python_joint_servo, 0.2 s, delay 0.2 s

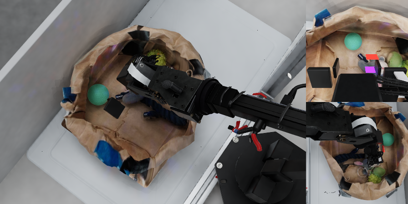R joints 5 -11 44 -7 29 6, 290 23 100, 49 12 -86, 12 -99 -7, 57. Camera 107 182 779, 17 -24 -96, -81 -59 0
arm.servo_j([0.089, -0.184, 0.770, -0.116, 0.508, 0.097])
arm.gripper.move(0.057)

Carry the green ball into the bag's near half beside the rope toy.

arm.servo_j([0.087, -0.110, 0.768, -0.131, 0.439, 0.107])
